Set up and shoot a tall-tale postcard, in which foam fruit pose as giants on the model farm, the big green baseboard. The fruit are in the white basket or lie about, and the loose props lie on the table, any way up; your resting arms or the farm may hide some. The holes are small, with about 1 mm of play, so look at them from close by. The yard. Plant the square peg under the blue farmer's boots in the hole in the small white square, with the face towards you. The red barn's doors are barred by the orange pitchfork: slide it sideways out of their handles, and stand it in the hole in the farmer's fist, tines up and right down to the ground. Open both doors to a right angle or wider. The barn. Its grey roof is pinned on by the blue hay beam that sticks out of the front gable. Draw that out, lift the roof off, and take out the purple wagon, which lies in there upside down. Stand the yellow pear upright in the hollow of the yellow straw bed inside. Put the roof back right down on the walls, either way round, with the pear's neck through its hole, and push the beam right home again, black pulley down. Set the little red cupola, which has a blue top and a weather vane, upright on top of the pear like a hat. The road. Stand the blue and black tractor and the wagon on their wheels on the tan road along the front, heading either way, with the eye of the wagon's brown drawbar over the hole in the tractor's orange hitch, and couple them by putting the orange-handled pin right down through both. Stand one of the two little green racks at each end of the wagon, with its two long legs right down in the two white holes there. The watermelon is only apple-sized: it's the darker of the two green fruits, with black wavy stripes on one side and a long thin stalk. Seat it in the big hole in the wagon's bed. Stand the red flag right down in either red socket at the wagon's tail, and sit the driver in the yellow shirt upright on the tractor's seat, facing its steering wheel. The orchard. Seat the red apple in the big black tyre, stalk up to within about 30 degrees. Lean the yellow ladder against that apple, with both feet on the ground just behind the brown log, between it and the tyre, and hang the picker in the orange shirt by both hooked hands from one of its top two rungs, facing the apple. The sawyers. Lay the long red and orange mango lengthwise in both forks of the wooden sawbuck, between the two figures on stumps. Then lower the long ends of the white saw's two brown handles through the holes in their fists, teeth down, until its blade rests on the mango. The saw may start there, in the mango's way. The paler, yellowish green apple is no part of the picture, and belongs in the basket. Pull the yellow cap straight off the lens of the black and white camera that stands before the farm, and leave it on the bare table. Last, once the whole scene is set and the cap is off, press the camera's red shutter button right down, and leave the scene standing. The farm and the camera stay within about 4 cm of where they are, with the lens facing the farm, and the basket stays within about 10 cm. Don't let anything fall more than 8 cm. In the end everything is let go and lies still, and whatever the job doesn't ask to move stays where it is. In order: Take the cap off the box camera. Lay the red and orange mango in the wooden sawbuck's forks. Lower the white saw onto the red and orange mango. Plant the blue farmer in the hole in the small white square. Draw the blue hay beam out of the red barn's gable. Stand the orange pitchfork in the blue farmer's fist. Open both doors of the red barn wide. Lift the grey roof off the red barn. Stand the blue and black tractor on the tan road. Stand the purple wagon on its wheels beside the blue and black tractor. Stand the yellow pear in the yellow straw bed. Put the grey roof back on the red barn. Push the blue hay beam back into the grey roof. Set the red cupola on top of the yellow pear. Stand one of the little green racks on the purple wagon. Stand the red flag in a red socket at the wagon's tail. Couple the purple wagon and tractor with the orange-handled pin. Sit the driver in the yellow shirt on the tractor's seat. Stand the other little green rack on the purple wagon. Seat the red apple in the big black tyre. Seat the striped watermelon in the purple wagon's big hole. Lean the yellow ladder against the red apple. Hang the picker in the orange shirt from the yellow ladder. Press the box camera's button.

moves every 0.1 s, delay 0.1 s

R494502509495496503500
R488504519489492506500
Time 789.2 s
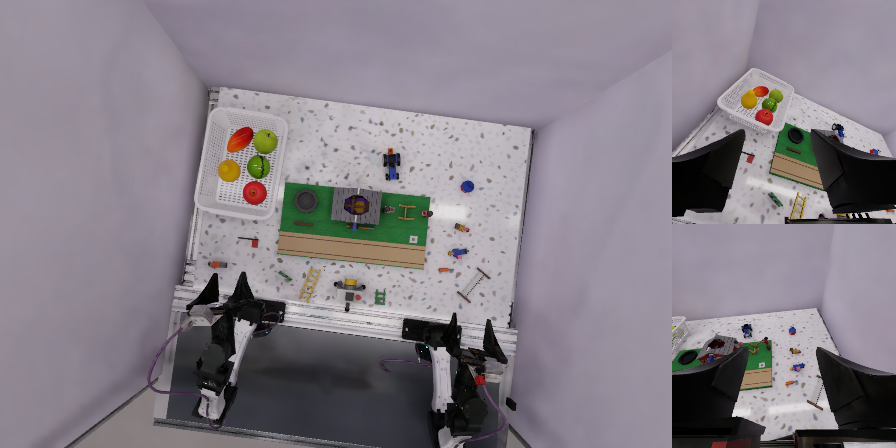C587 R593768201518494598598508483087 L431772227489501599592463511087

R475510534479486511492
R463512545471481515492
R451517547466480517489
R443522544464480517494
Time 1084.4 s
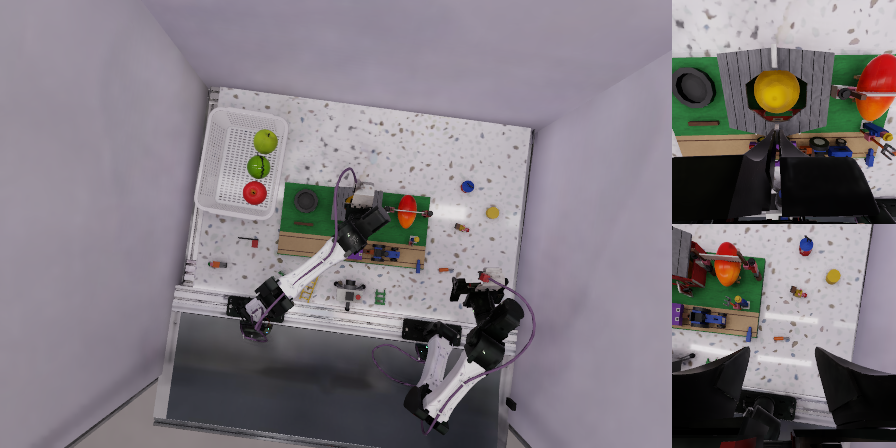C587 R600799224497567574600501503084 L518823268504587549599501489005

L499513500
L500514500
L500514500
L500513500
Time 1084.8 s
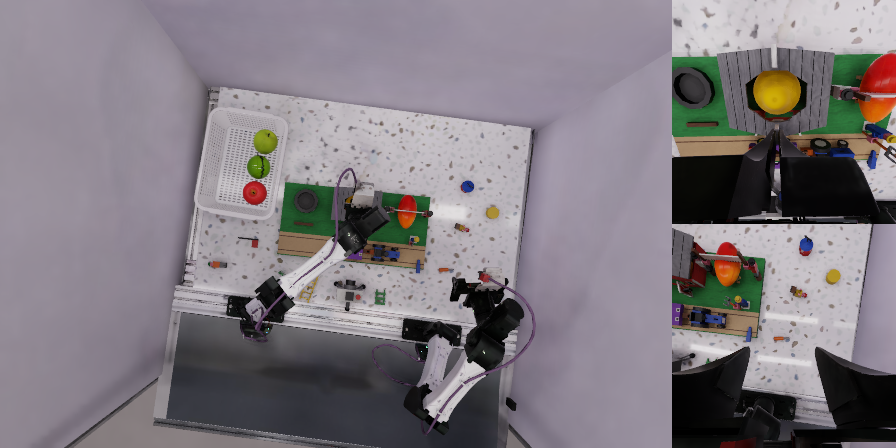C587 R600799224497567574600501503084 L518824268504587549599502490005

L500514500
L500513500
L500512500
L500511500
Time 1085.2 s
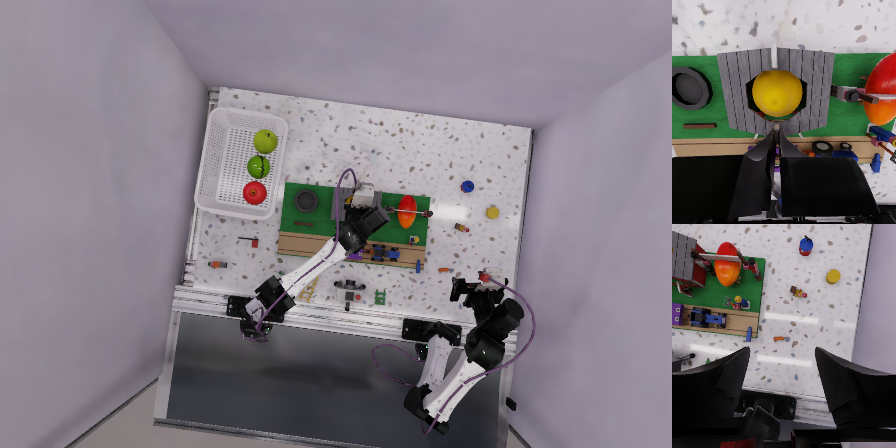C587 R600799224497567574600501503084 L518827268503587549599502490005

L500509500
L501507500
L501505499
L501505499
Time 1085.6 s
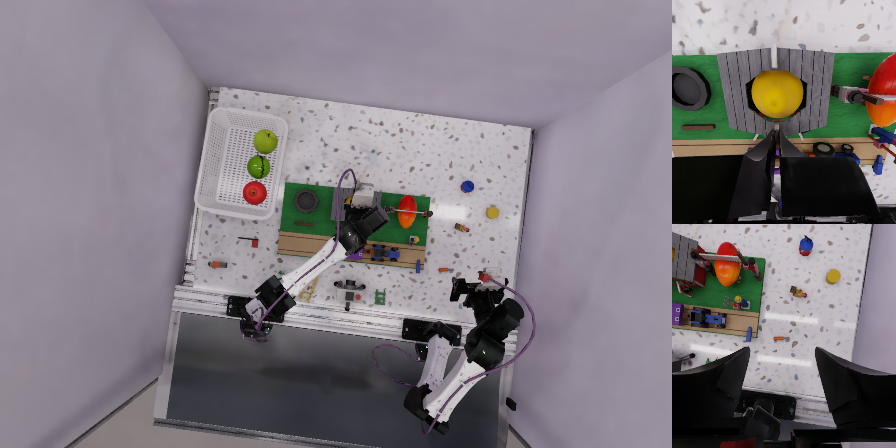C587 R600799224497567574600501503084 L518828268503587549599502490005

L501505500
L501505500
L500504499
L500503499
L499503499
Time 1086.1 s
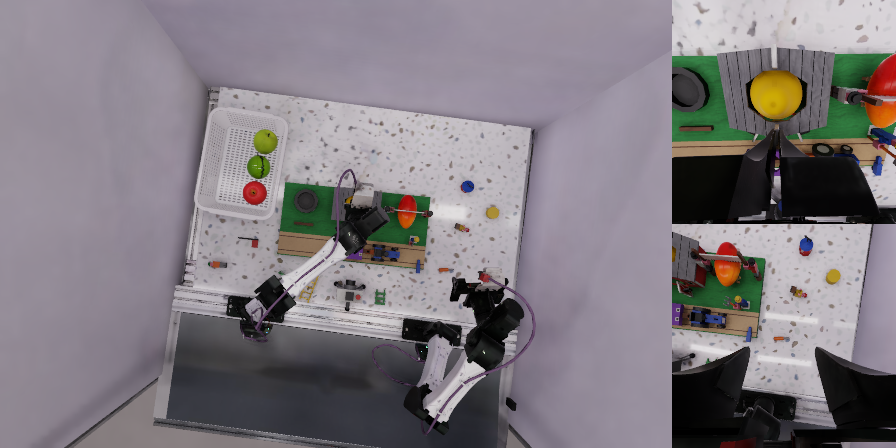C587 R600799224497567574600501503084 L518829269504587549599501490005

L499503499
L500503499
L500503499
L500503499
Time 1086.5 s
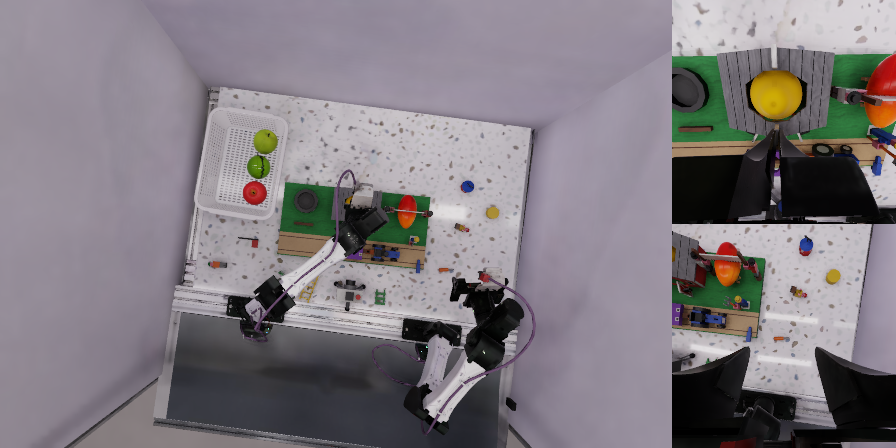C587 R600799224497567574600501503084 L518829269505587550599501490005

L500503499
L500503499
L500503499
L499503499499500501523
L499503499499500501523
L499502499500500501521
L501498501
L501497501
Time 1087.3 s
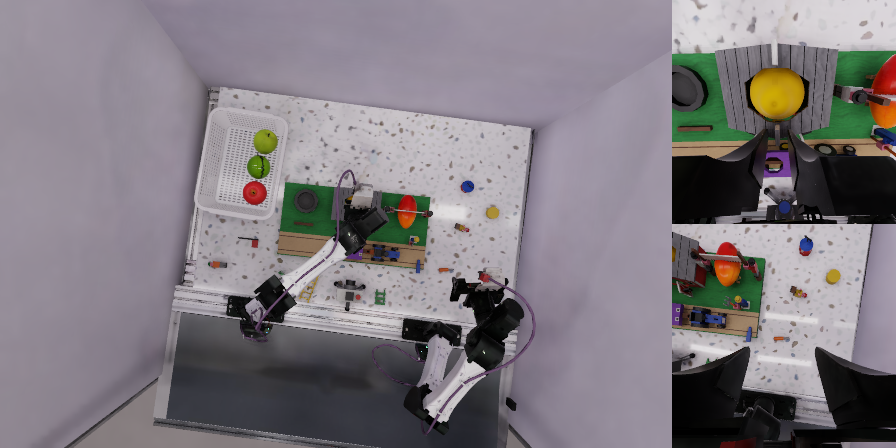C587 R600799224497567574600501503084 L518830268504587549599502490027

L500497502
L500497502
L501486501502499499500
L503476501502500498500
L502469497
L500463493
L498467490501499499500
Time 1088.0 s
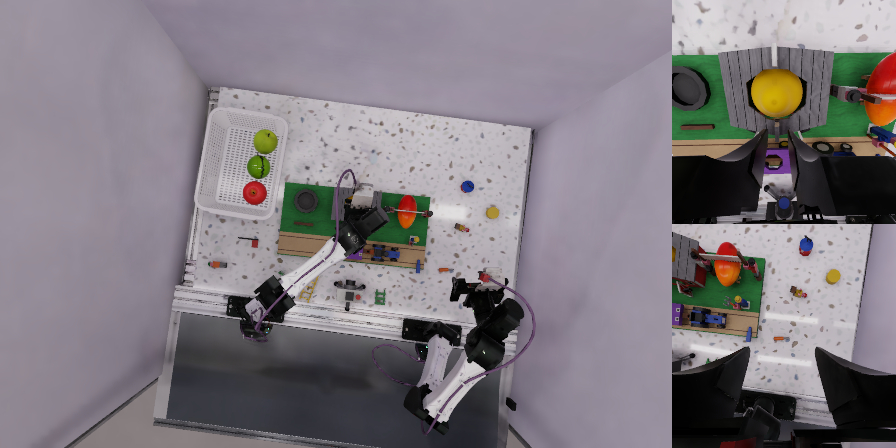C587 R600799224497567574600501503084 L518827268504587549599501490027

L496469487
L498469488
L500470490
L500472493503500498500
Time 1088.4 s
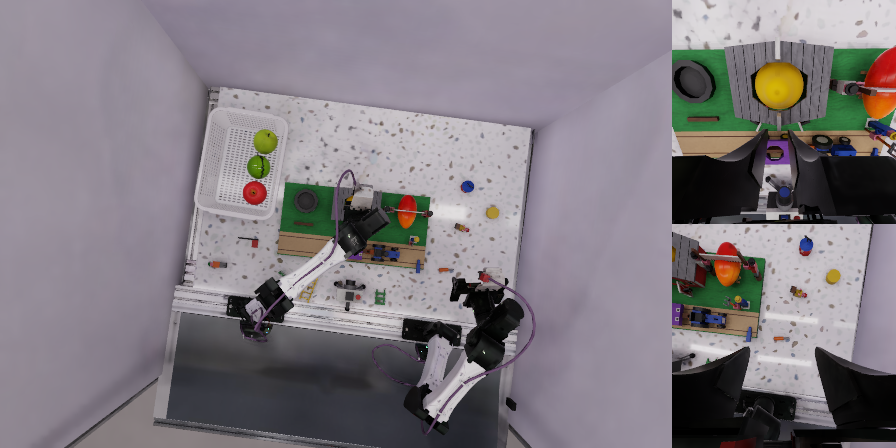C587 R600799224497567574600501503084 L517824266502588547599503490027

L501472496503500498500
L501474497504500497500
L501477498504500497500
L500481497503500498500
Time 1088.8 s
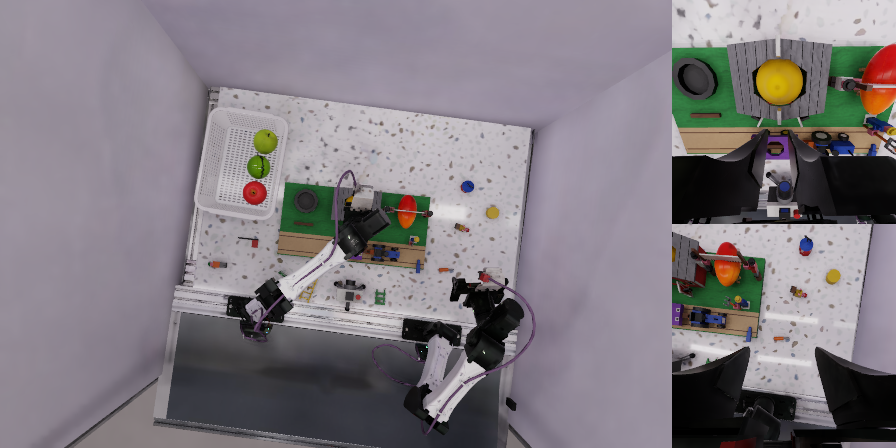C587 R600799224497567574600501503084 L517822265502588547599503490027

L500481497503500498500
L501481498504500498500
L501483499504500497500
L500487501503500498500
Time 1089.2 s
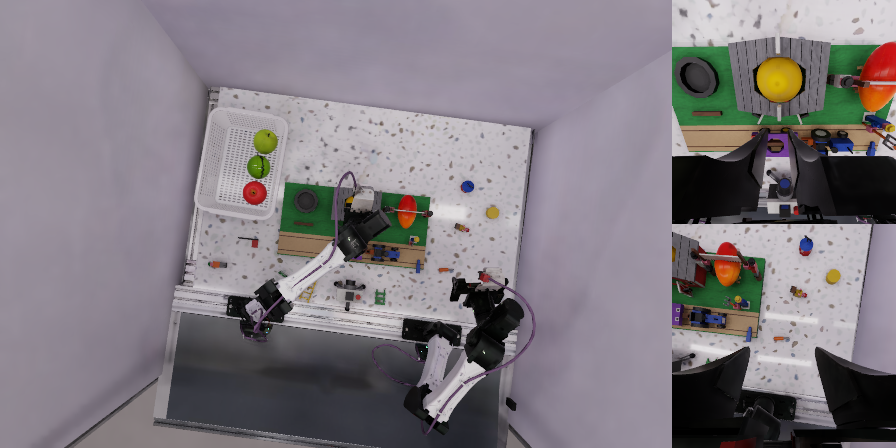C587 R600799224497567574600501503084 L517820264503588548599502490027

L500495502
L500502502
L500507501
L500507501
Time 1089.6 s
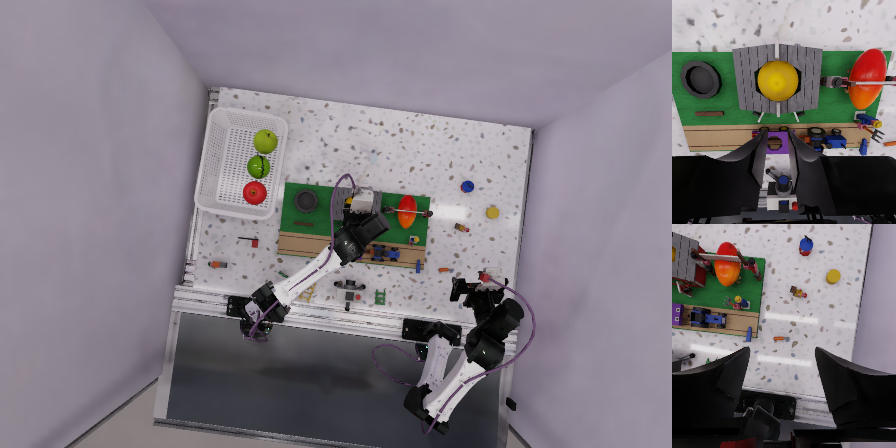C587 R600799224497567574600501503084 L517816264505586550600500490027

L500507501
L500507501
L500507501
L500507501
L500507501
L500506501
L499504500
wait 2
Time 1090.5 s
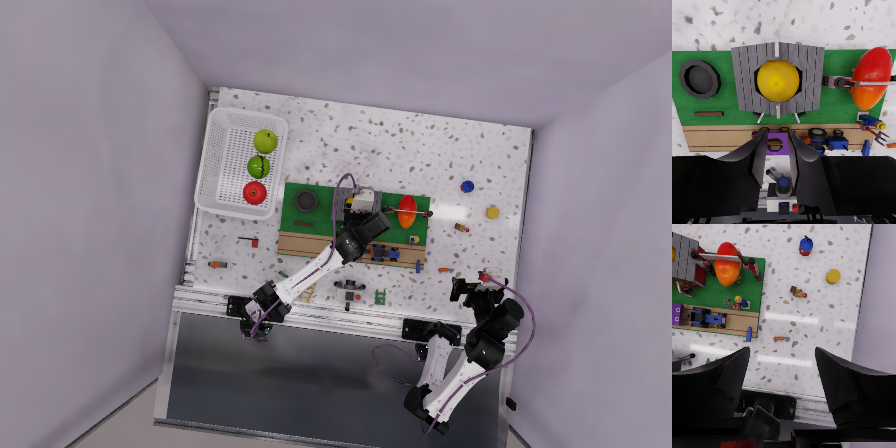C587 R600799224497567574600501503084 L517817265504587550599501490027

hold
R493511502495500503487 L489496504
R486521504491501506487 L478492508499500499500
R472539505483502509462 L456483513498501498500
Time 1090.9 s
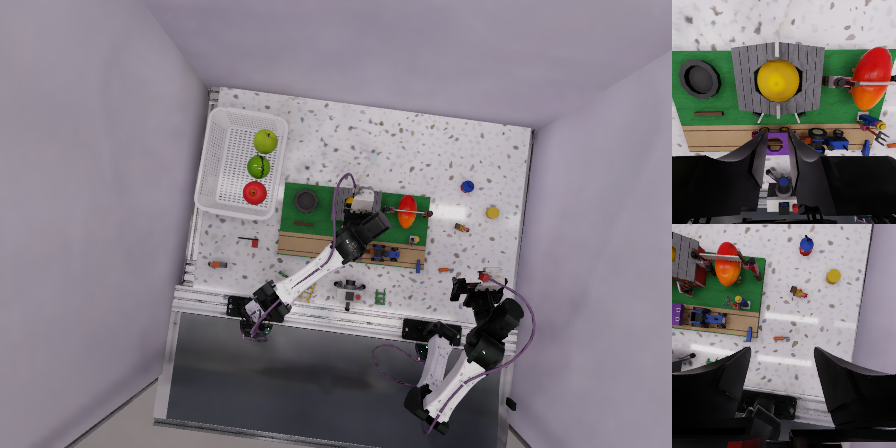C587 R599800224496567574600502504076 L517818265503587549600502490027

R465556505477505510471 L438472516497502495500
R460565501473509507479 L426460514499504492500
R460566497473513502500 L425454509501506490500
R466558492478515496500 L427459499502509491500
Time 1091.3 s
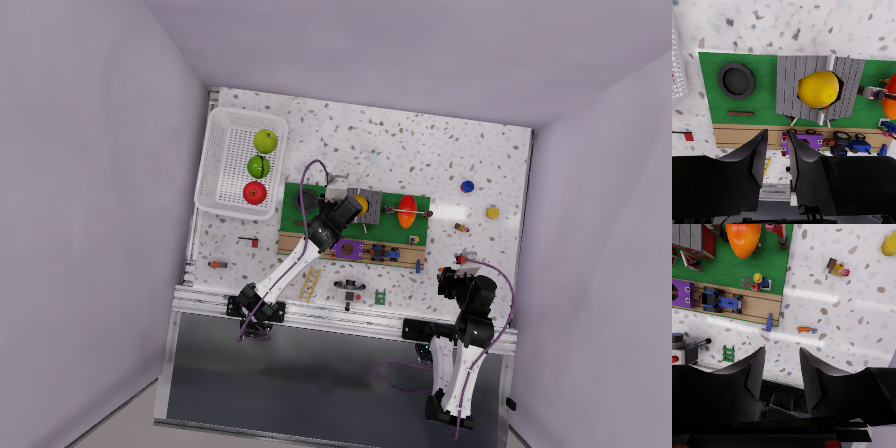C587 R585816224485583554599513507043 L496813271502589546600501496027

R472551490484516491500 L430467492502511492500
R483541493490515490500 L431476484503513493500
R490536496495514490500 L431479480505513493500
R500529502498512492500 L433481472509514493500
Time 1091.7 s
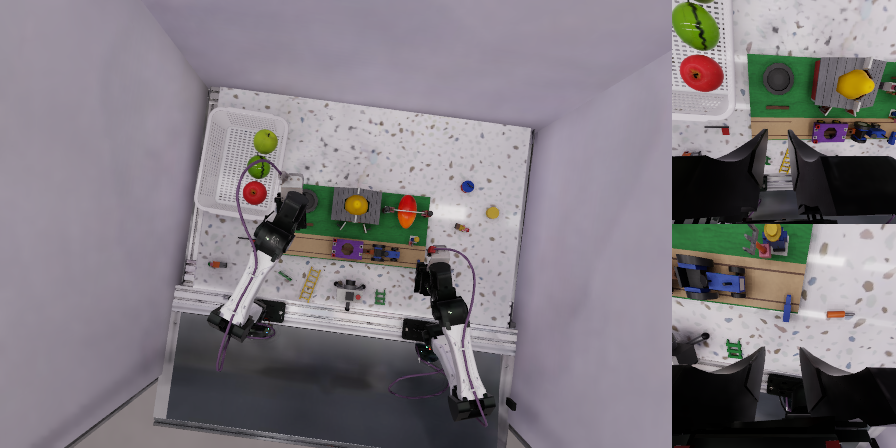C587 R573831220492593537600508501043 L470803269508587548600494495027

R504524506501510494500 L437481468513515494500
R506517508502507496500 L443485462516516496500
R505514507502504497500 L449488460519516498500
R504509504502503497500 L462494463520516500500
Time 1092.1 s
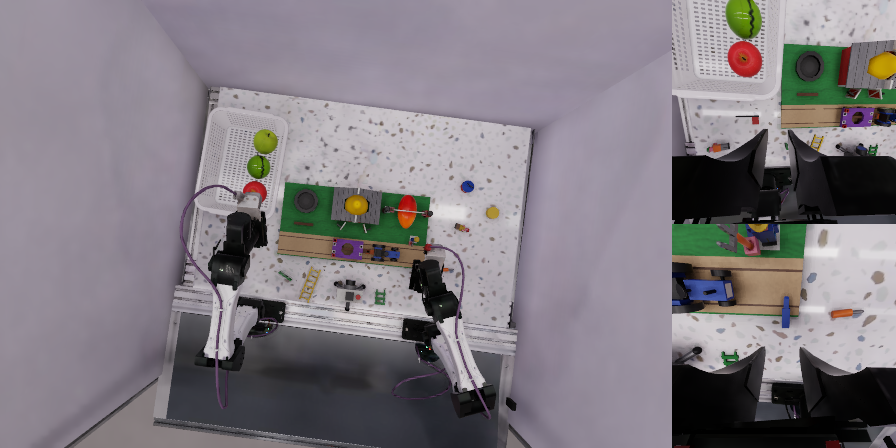C587 R572838220498594535600505493043 L445798258512582556599491492027

R504506502501502497500 L473498468519516502500
R505505501501502497500 L487500478517516503500
R505504500500501497500 L494501486515516504500
R505505499500501497500 L500500493513514503500
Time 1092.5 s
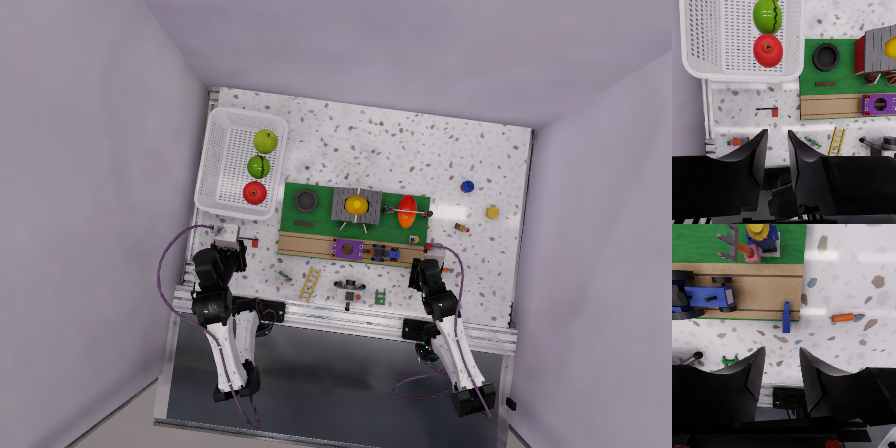C587 R572839222498593537600505493043 L432798245512572568599496487027

R505505498499501497500 L501501497511512502500
R505504498499501497500 L504498501509510501500
R503503498 L506496504507509500500
R502501499 L508496507506508499500
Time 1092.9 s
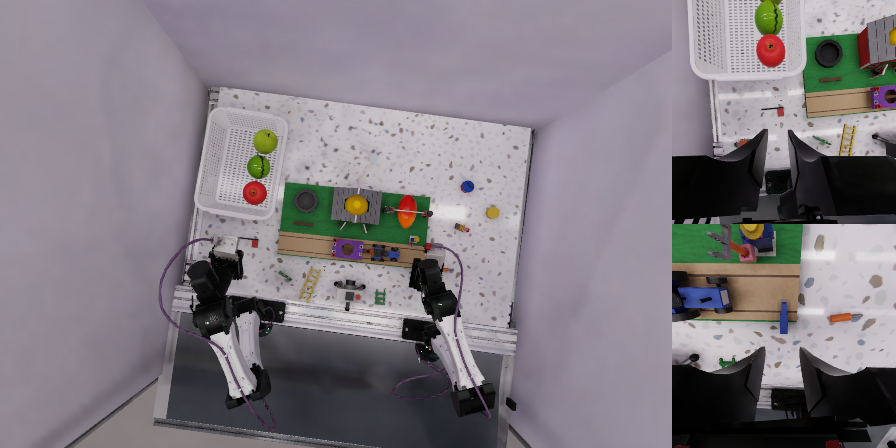C587 R573840222500593537600503492043 L430799241513568572598501482027

L508497507505507499500
L507497507504506499500
L507497506504506499500
L506498505503505499500
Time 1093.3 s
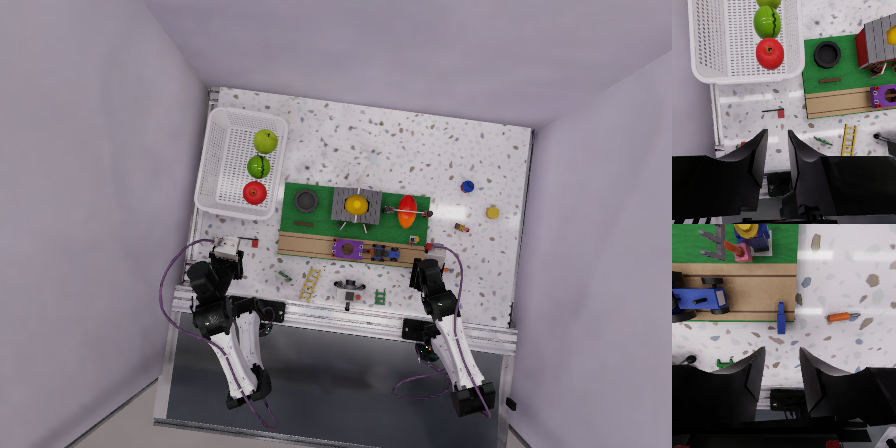C587 R573840221501593537600502491043 L431798242514567573598501480027

L505499504503503499500
L503499502
L502499501
L501498500
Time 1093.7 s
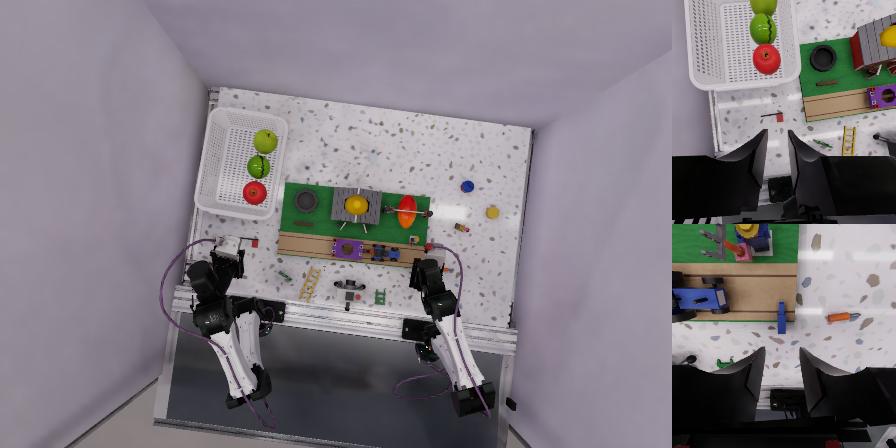C587 R573840221501593537600502491043 L432798243517565574597501477027

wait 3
R499508502
R499516504
R499516504
R499517506
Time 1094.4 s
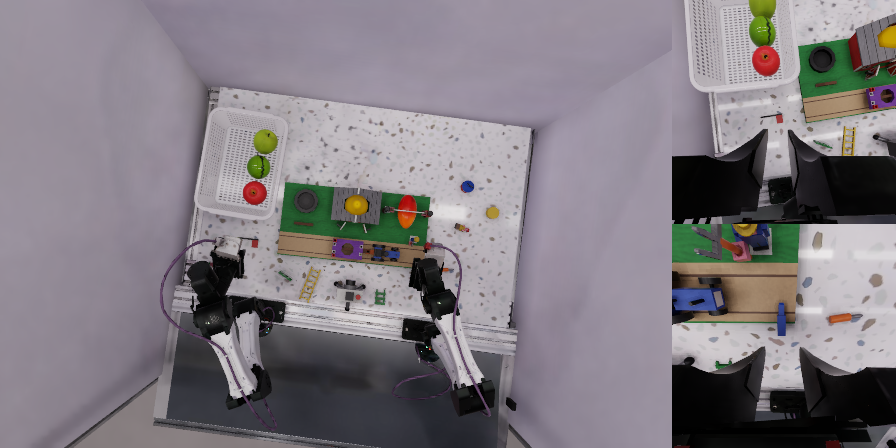C587 R573842221502594535600501491043 L432798243518564575597501476027

R498514509503500501500
R498514510503500502500
R499513508
R499510509
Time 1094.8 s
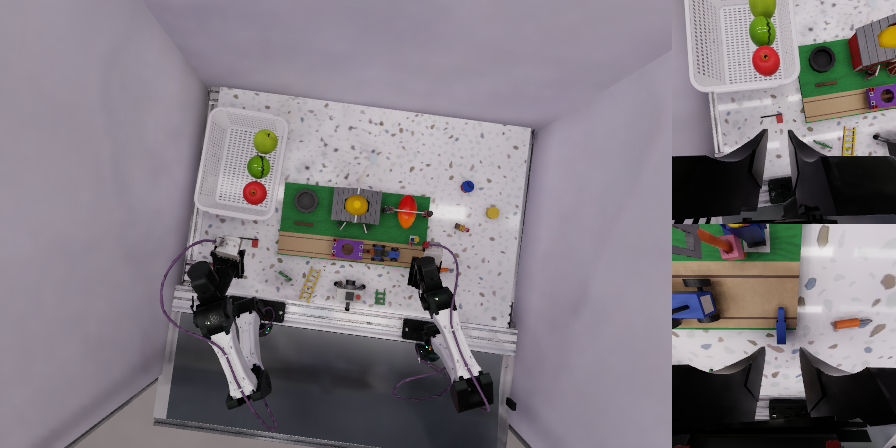C587 R573847222502594535600501491043 L432798243518564575597501476027

R499509508
R499508507
R499508505
R499508505
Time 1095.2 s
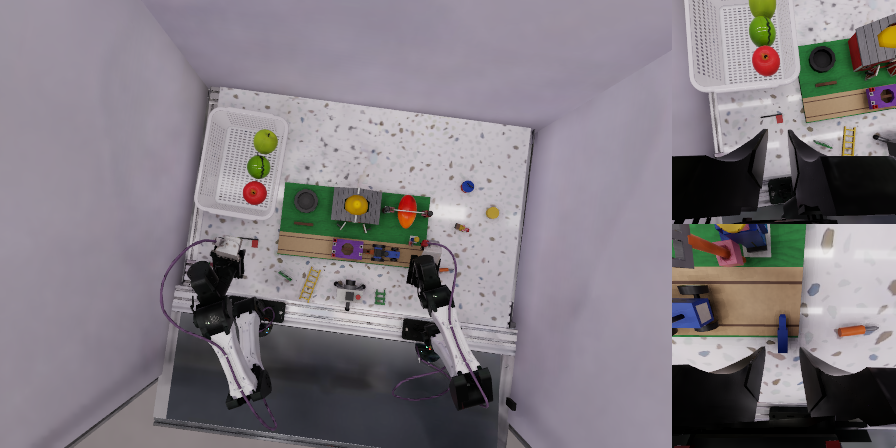C587 R573850223502593536600502491043 L432798243518564575597501476027

R500507505
R500505504
R500503503
R500502503
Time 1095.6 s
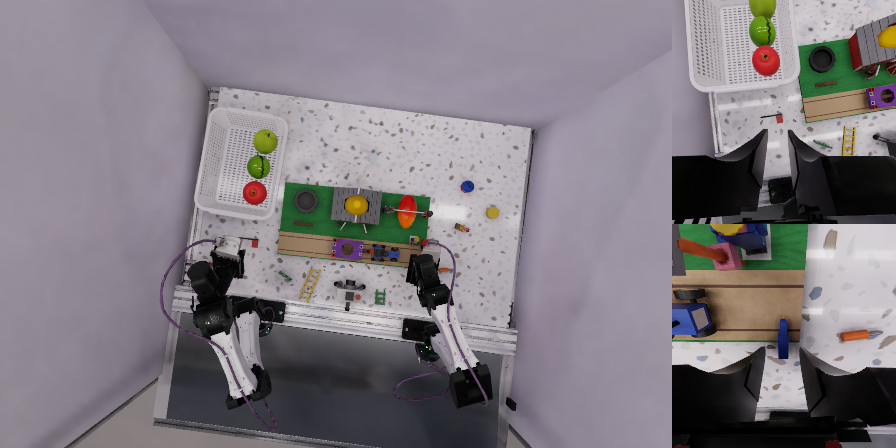C587 R573852224502593536600502491043 L432798243518564575597501476027

R500502502
hold
hold
R500501500500499500463
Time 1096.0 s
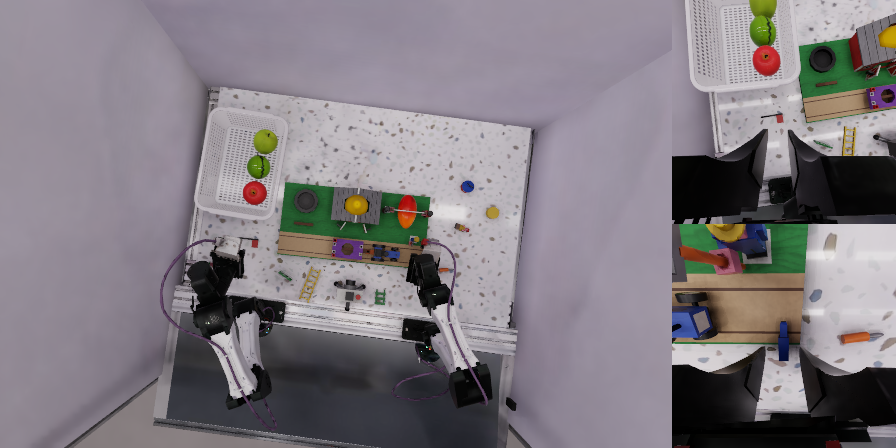C587 R573852225501593537600503491043 L432798243517564575597502476027

R500500500500499500463
R500500500500499499475
R500500500500499499495
R500500500500500500495
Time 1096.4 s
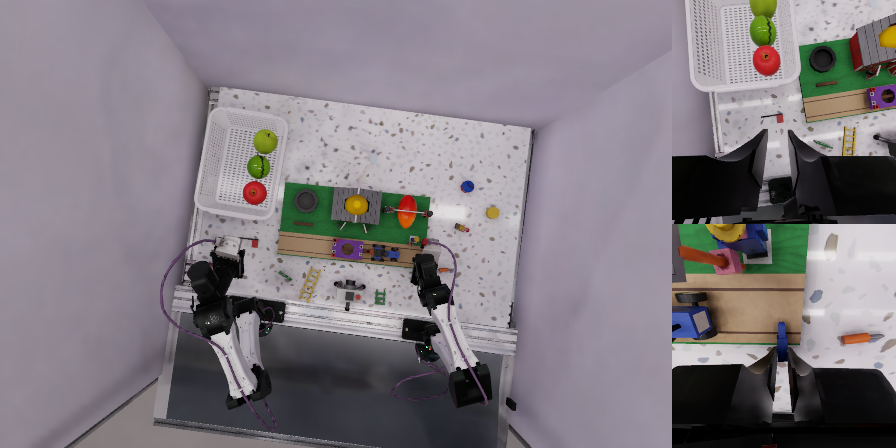C587 R573852225500593537600503491011 L432798243517564575597502476027

R500500500500500500495
R500490499
R500479499
R500471499
R500464501
R499465502
